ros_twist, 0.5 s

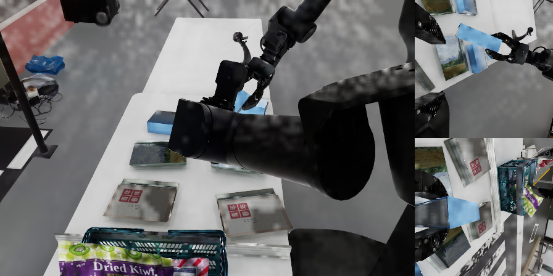R 372 -269 196, 56 66 -51, 82 -52 24, 41. L 381 -9 279, -33 -73 -60, -91 41 1, 80. Camera 443 616 764, 2 -78 -63, -100 -3 0

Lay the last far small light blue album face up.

right_twist: {linear: {x: 0.145, y: -0.206, z: -0.034}, angular: {x: -0.79, y: -0.19, z: -0.38}}
right_gripper: {position: 0.029}
left_twist: {linear: {x: 0.002, y: 0.002, z: -0.002}, angular: {x: 0.01, y: 0.00, z: 0.00}}
left_gripper: {position: 0.081}
